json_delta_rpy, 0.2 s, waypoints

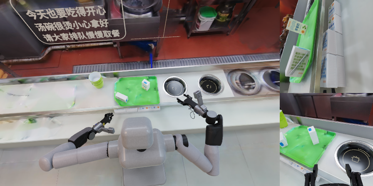R 330 -341 310, 79 46 -40, 45 -88 -13, 62. L 326 228 100, 69 -58 -42, -56 -6 -83, 10. Camera -118 5 1322, 46 -3 -89, -10 -99 -2

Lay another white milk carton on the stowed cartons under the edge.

{"right": {"position": {"x": 39.3, "y": 47.8, "z": -24.0}, "rotation": {"roll": 4.5, "pitch": -1.9, "yaw": 2.3}, "grip": 0.88}, "left": {"position": {"x": -3.7, "y": 41.3, "z": 37.7}, "rotation": {"roll": -1.2, "pitch": 12.5, "yaw": 8.4}}}
